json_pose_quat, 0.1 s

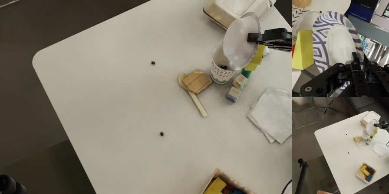R 695 -91 242, 16 91 -37, -29 41 87, 9. Camera 121 81 1131, 39 6 -92, 16 -99 0
{"arm": {"position": [0.695, -0.091, 0.242], "rotation": [0.151, -0.079, 0.825, 0.539], "gripper": 0.009}}

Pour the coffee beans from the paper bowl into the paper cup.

{"arm": {"position": [0.691, -0.085, 0.243], "rotation": [0.129, -0.079, 0.819, 0.554], "gripper": 0.010}}
